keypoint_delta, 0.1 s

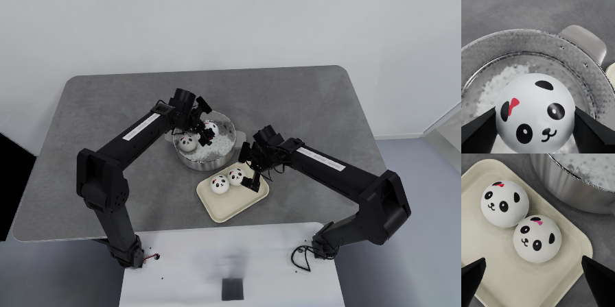R 54 764 354, -47 88 12, 27 2 96, 91. L -83 732 500, 45 83 32, 57 0 -82, 60. Camera 855, 0 87 49, 100 0 0

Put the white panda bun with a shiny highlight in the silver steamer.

R501497496496500502501497510 L504499512491499505521501477
